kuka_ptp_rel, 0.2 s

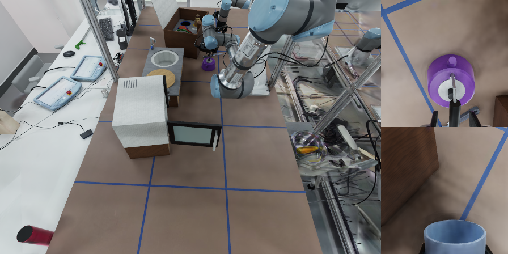R joints 10 -121 123 -58 90 141, 200 -534 51, 9 -18 -98, -87 -49 1, 75. L joints -18 -150 -80 -103 -111 -153, 283 -185 124, -11 -32 -94, 94 -33 0, 46. Camera 380 1125 1014, 2 -57 -82, -100 -4 0

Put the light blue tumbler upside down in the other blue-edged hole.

R: PTP_REL {A1 -0.27, A2 0.42, A3 -0.47, A4 -0.12, A5 -0.25, A6 0.03}
R: GRIP(35.1)
L: PTP_REL {A1 -0.01, A2 -0.07, A3 0.15, A4 -0.07, A5 -0.01, A6 0.00}
L: GRIP(46.8)
